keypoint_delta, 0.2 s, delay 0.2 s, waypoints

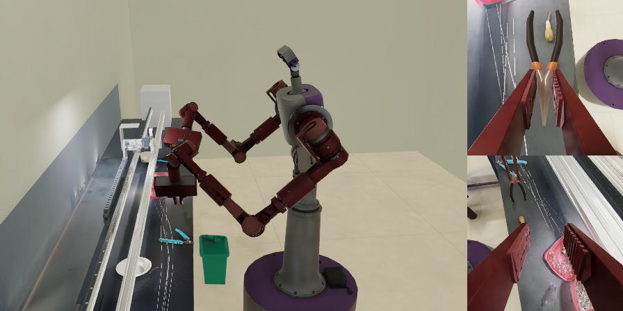R -261 685 1799, -21 68 -70, -97 -8 22, 32. L -228 773 1572, -4 82 57, 100 0 6, 14. Base. Camera 848, 0 34 94, 100 0 0

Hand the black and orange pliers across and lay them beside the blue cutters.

R523489574398458497425456533 L510543456486501499515501501
